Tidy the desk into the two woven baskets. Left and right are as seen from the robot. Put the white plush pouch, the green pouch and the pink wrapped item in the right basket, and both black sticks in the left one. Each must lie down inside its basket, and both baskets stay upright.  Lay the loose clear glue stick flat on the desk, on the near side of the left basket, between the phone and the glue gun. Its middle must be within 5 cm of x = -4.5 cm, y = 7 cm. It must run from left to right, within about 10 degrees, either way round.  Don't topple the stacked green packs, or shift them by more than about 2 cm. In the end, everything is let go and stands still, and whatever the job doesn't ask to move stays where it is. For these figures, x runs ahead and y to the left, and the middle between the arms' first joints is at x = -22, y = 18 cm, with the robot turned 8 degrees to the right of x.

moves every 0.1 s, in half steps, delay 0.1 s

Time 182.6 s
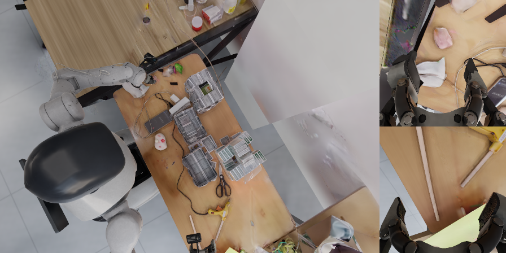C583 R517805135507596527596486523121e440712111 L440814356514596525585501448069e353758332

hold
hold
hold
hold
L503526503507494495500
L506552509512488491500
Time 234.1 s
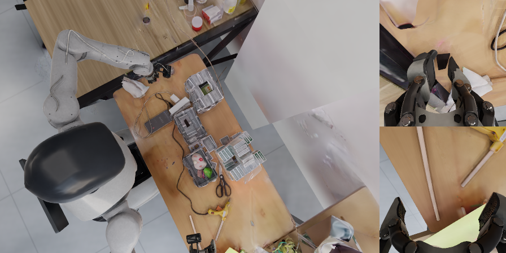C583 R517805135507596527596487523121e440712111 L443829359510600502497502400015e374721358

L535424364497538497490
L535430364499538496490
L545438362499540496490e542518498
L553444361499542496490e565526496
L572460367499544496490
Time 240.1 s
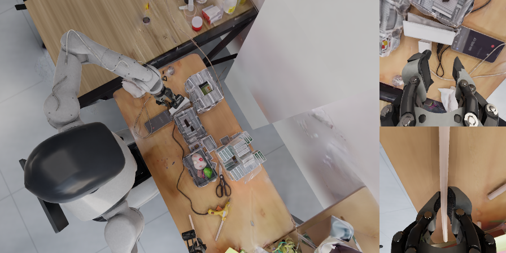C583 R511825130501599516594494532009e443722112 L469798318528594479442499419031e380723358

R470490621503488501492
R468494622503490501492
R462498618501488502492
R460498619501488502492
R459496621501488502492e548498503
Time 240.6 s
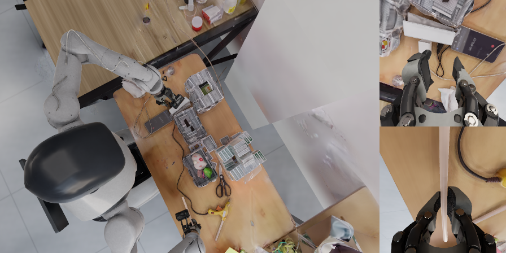C583 R503823158499599515592495539009e444723113 L469798318528594479442499419031e380723358

R459496621503488501492e569490505
R450498614499486503492
R447500613499486503492
R448496615501486502492
R447496611499484503492
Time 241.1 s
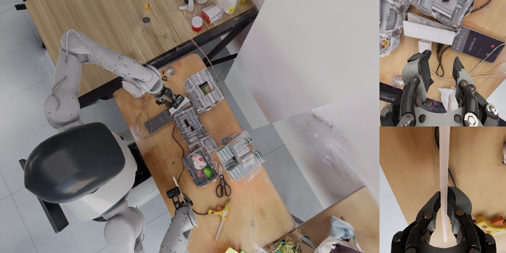C583 R492823187496599515589496546009e463722117 L469798318528594479442499419031e380723358

R443498606499484503492
R440498601496482501492
R431500598494480502492
R425502598497480503492e617488678
R417502597498484505492e584504676
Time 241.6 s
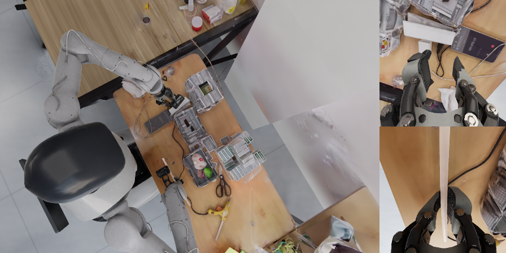C583 R478823213494599514585498552009e500713146 L469798318528594479442499419031e380723358

R418502592497484503492
R419502594499484503492
R417502595499486503492e514526658
R438522572501490502492e502520637
R458542551500490500492
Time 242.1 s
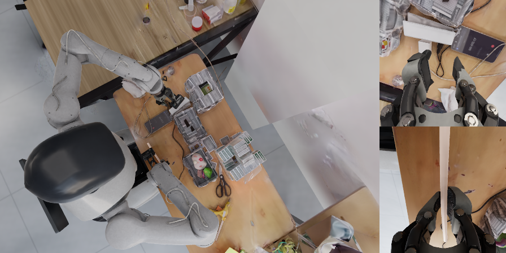C583 R459823236490599511580502559009e512718183 L469798318528594479442499419031e380723358

R480546521
R490538508
R500520500e496494527
R501508497e498490516
R505500502
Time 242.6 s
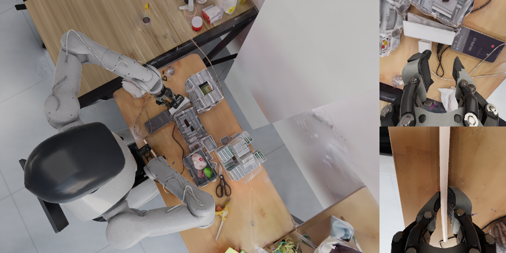C583 R454831240489599510579503562009e510721197 L469798318528594479442499419031e380723358

R505500502
R503500503
hold
hold
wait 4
R500500500500500500532
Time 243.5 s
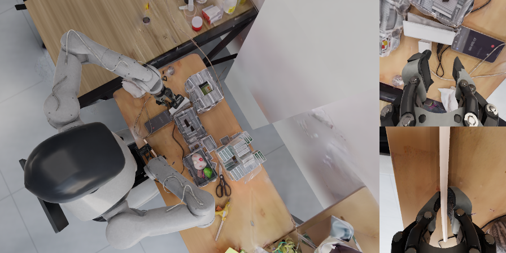C583 R455831241489599510578502562009e510721198 L469798318528594479442499419031e380723358

R500500500500500500532
R500500500500500500525
R500500500500500500507
hold
hold
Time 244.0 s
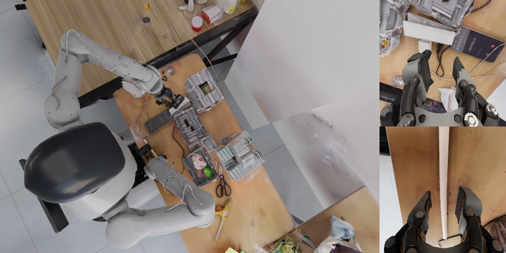C583 R455831241489599510578502562040e510720198 L469798318528594479442499419031e380723358

hold
R503470501
R503440503
R512414525
R520404541e498406505
R525418546e494410511
R524436540
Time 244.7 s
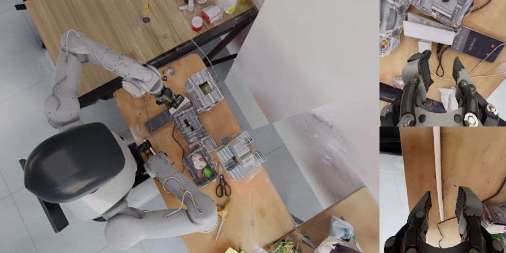C583 R457815245488599509579503561040e511708196 L469798318528594479442499419031e380723358

R512468521
R506488509
hold
hold
hold
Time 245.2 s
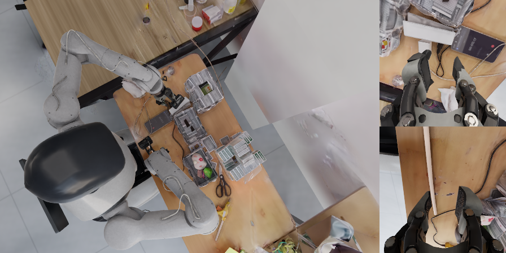C583 R460809249489599511579502562040e510701197 L469798318528594479442499419031e380723358

hold
hold
hold
hold
hold
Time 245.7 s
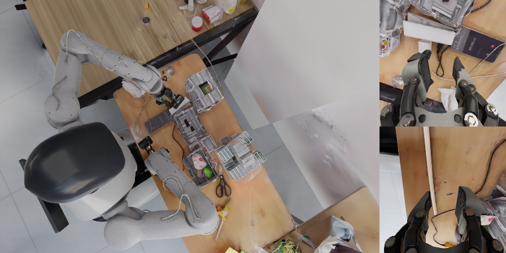C583 R460809249489599510579502562040e510701197 L469798318528594479442499419031e380723358

hold
hold
hold
hold
hold
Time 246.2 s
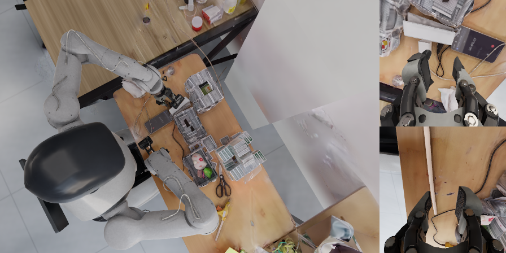C583 R460809249489599510579502562040e510701197 L469798318528594479442499419031e380723358

done
